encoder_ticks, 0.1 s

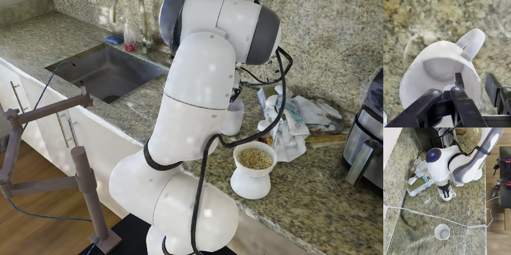R joints 10 26 19 -108 -12 132 13, 558 287 114, -2 0 -100, -35 94 0, 31. Camera -265 -279 816, 59 51 -63, 65 -76 0
2158,2340,2262,814,1917,3549,2197,31

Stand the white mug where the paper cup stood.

2170,2357,2255,829,1907,3559,2207,0
